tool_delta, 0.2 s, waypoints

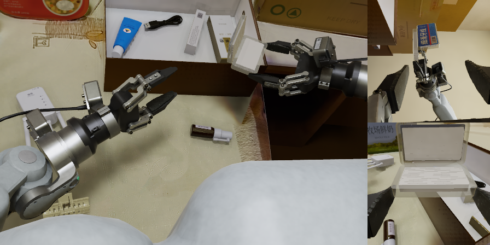R 281 651 565, -89 31 34, 36 -1 93, 86. L 112 629 469, 79 -14 60, -19 -98 1, 65. Camera 829, 17 84 52, 98 -20 0

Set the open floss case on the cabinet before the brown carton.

R493527486489498505488 L499499492500500500501
